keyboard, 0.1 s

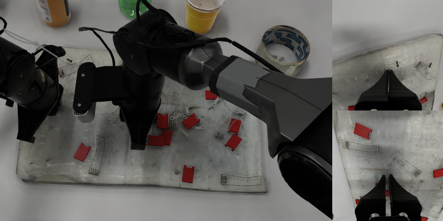R -4 667 307, -5 100 -4, 1 4 100, 5. L -139 683 343, 12 96 25, 22 -27 94, 0. Camera 710, 6 89 44, 100 -7 0

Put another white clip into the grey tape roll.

R> d24 r3 w17 i1 e7 x5
